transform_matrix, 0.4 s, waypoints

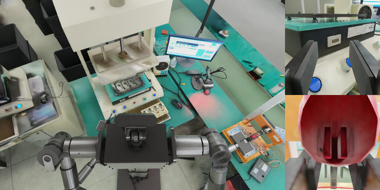R 139 -843 221, 40 -90 15, -91 -40 0, 18. L 342 203 118, 93 -36 7, -36 -93 0, 26. Camera -172 -17 1401, 48 -2 -88, -1 -100 1
right matrix: -0.060 -0.914 0.400 0.139 0.132 -0.405 -0.905 -0.843 0.989 -0.002 0.145 0.221; gripper: 0.018
left matrix: -0.063 -0.361 0.930 0.342 0.023 -0.933 -0.360 0.203 0.998 -0.001 0.067 0.118; gripper: 0.026

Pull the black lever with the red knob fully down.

right matrix: -0.064 -0.915 0.399 0.139 0.135 -0.404 -0.905 -0.844 0.989 -0.004 0.150 0.218; gripper: 0.016
left matrix: -0.064 -0.361 0.930 0.342 0.024 -0.933 -0.360 0.203 0.998 0.000 0.068 0.118
